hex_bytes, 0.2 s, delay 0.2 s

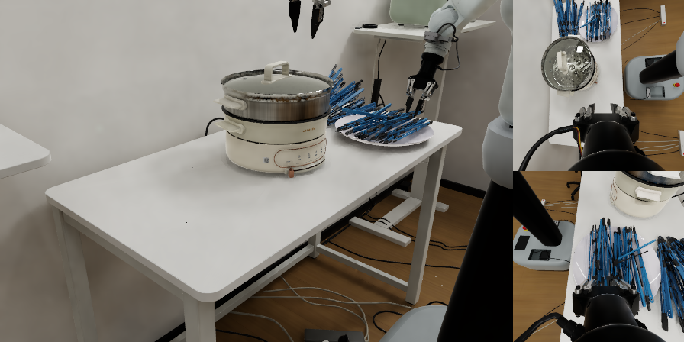R 489 412 1393, -33 89 -30, -74 -5 67, 24. L 93 105 916, -2 97 24, 74 18 -65, 43. Camera 483, 0 40 92, 100 0 0

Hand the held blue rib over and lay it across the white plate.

80780080080A7FB7FCFFF800800800800800800832
